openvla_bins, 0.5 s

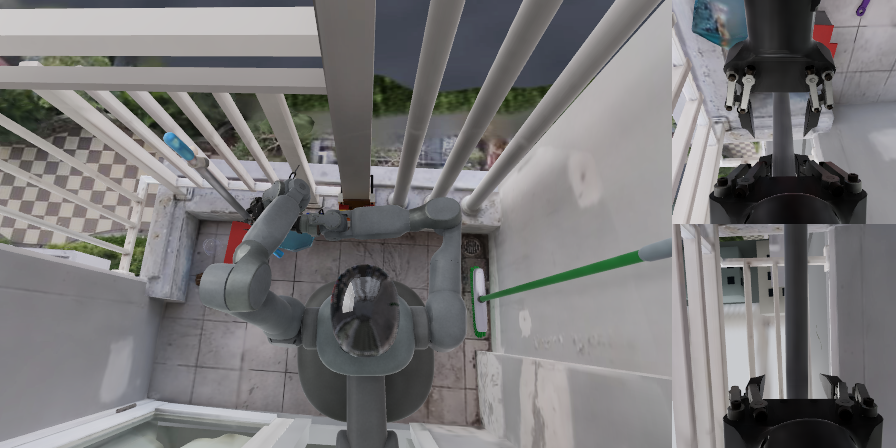R -300 -11 1315, -99 -5 13, -9 95 -29, 61. L -300 -20 1276, -62 18 77, -8 95 -29, 23. Camera 1834, -7 -27 -96

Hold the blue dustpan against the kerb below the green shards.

128 129 128 128 128 127 0 128 127 128 128 128 129 0
